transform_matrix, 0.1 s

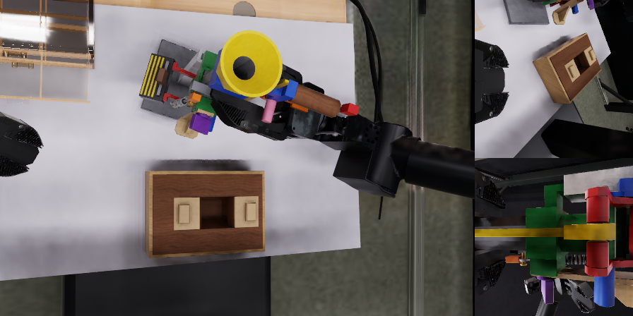R 423 38 299, 27 93 23, -96 28 -1, 38. L 324 295 203, -31 -66 -68, -86 50 -10, 0. Camera 292 202 876, 4 -30 -95, -1 -95 30
right matrix: 0.077 -0.959 0.273 0.423 0.215 0.283 0.935 0.038 -0.974 -0.013 0.228 0.299; gripper: 0.038
left matrix: -0.410 -0.859 -0.306 0.324 -0.556 0.502 -0.663 0.295 0.723 -0.102 -0.683 0.203; gripper: 0.000

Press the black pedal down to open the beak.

right matrix: 0.078 -0.959 0.271 0.423 0.217 0.282 0.935 0.038 -0.973 -0.014 0.230 0.298; gripper: 0.000
left matrix: -0.410 -0.859 -0.306 0.324 -0.556 0.501 -0.663 0.295 0.723 -0.102 -0.683 0.203
